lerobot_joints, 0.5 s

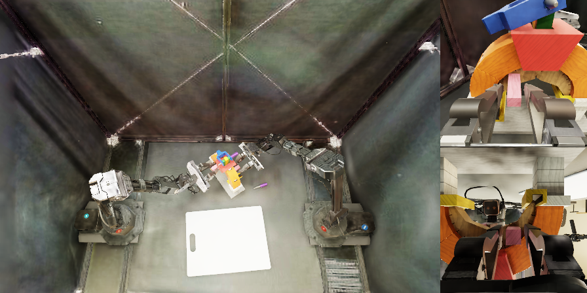R joints -55 29 12 75 76 -128, 228 -54 110, -54 77 -35, -82 -57 0, 27. L joints 23 11 46 -17 -39 -170, 235 43 109, 54 -77 -34, -82 -58 0, 27. Camera -210 14 1247, 44 1 -90, 1 -100 0
{"right_j1.pos": -54.9, "right_j2.pos": 28.7, "right_j3.pos": 11.6, "right_j4.pos": 74.8, "right_j5.pos": 76.4, "right_j6.pos": -128.5, "right_grip.pos": 46, "left_j1.pos": 23.3, "left_j2.pos": 10.9, "left_j3.pos": 45.9, "left_j4.pos": -17.4, "left_j5.pos": -38.5, "left_j6.pos": -170.4, "left_grip.pos": 47}

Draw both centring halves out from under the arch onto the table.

{"right_j1.pos": -54.9, "right_j2.pos": 28.9, "right_j3.pos": 11.3, "right_j4.pos": 74.8, "right_j5.pos": 76.4, "right_j6.pos": -128.3, "right_grip.pos": 38, "left_j1.pos": 23.7, "left_j2.pos": 10.7, "left_j3.pos": 45.9, "left_j4.pos": -16.3, "left_j5.pos": -38.2, "left_j6.pos": -171.1, "left_grip.pos": 37}
